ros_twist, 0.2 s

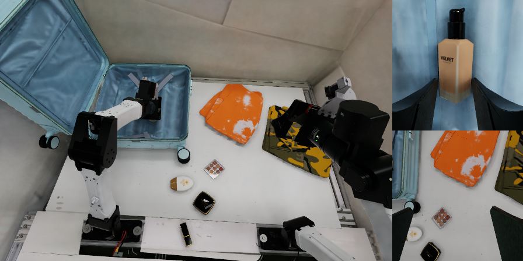R 249 -229 361, 88 18 -45, 4 -95 -31, 95. L 484 239 48, 62 3 -79, 2 -100 -3, 42. Camera -91 23 840, 54 1 -84, 5 -100 2

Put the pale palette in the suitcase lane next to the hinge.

right_twist: {linear: {x: 0.000, y: 0.000, z: 0.000}, angular: {x: 0.00, y: 0.00, z: 0.00}}
right_gripper: {position: 0.095}
left_twist: {linear: {x: -0.152, y: -0.046, z: 0.298}, angular: {x: -0.01, y: 0.01, z: -0.15}}
left_gripper: {position: 0.042}
